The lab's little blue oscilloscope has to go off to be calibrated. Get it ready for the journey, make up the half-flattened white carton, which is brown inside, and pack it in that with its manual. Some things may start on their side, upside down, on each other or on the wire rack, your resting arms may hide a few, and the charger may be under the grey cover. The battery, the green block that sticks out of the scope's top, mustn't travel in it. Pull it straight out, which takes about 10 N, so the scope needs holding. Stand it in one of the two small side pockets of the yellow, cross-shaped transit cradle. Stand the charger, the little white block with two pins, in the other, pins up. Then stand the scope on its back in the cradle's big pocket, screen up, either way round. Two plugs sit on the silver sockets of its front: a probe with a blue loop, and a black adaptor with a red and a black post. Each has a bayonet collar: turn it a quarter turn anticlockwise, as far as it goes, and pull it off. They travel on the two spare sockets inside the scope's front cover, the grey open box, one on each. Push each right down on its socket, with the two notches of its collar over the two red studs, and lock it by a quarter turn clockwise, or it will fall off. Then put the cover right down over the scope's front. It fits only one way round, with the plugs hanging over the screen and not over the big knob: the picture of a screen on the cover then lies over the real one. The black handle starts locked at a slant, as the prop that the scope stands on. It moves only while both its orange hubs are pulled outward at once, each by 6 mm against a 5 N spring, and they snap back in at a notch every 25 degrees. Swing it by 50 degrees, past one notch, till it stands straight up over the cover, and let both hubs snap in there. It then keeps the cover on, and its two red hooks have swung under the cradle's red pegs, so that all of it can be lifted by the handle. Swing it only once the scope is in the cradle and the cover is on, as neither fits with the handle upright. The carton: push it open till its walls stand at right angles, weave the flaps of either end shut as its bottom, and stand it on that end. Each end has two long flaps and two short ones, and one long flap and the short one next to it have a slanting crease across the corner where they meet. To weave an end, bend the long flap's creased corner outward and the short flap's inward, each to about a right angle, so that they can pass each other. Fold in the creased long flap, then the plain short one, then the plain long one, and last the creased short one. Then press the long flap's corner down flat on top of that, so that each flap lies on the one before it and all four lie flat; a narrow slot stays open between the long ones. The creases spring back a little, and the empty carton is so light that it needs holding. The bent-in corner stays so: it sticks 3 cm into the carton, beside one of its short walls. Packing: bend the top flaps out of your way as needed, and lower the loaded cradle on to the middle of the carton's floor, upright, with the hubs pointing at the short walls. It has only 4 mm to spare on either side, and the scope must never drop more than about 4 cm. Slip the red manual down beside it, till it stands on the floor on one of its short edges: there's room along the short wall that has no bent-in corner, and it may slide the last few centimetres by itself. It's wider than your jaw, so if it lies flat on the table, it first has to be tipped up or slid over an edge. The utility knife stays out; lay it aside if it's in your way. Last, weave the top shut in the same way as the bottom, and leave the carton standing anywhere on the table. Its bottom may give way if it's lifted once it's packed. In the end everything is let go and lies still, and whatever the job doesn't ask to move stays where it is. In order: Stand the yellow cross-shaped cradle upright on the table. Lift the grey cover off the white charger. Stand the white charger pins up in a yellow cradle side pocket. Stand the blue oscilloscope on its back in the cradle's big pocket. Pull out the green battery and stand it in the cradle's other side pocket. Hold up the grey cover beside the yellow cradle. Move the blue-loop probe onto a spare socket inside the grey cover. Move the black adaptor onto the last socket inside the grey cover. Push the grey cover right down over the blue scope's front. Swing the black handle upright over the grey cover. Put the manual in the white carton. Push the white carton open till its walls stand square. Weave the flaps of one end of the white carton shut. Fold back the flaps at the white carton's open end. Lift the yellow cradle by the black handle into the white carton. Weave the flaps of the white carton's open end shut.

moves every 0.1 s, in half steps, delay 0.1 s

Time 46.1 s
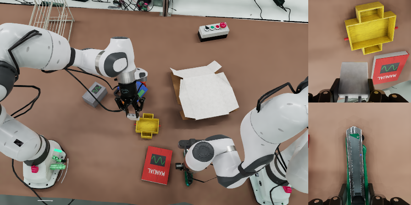C565 R541777295500600500600500501035e604615302 L477743347508581442596479484045e393615332

L549526470490494517490
L540520477490492517490
L539520479490494515490
L535516483494496513490
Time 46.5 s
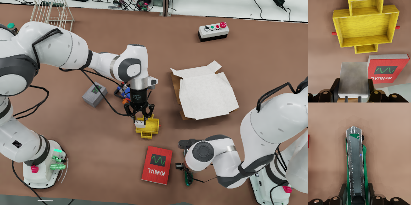C565 R541777295500600500600500501035e604615302 L486749340499576435599493490045e402621341

L523514489496496509490
L515514492497498505490
L513516495498498504490
L515514496498498504490
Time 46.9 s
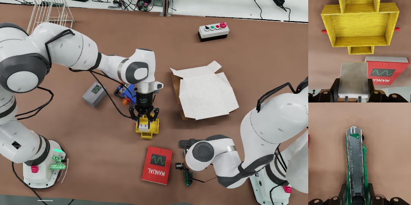C565 R541777295500600500600500501035e604615302 L489752338496575434600497492045e406624345

L512510497
L511510496499498502490
L512510497498498504490
L512510497
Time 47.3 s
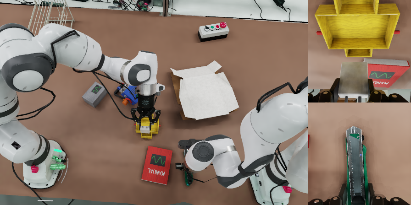C565 R541777295500600500600500501035e604615302 L490754337495574433600500493045e408627346

L511506501
L505498503
L504496502
L504496500
